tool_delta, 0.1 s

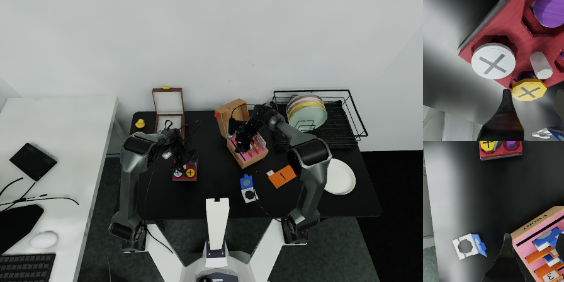R 102 883 503, -34 94 -7, 10 11 99, 49. L -113 1028 453, 28 91 -30, 72 1 70, 51. Camera 1078, -1 86 51, 100 1 0

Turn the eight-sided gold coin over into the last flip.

R500500500500500500501 L499498510500499500499
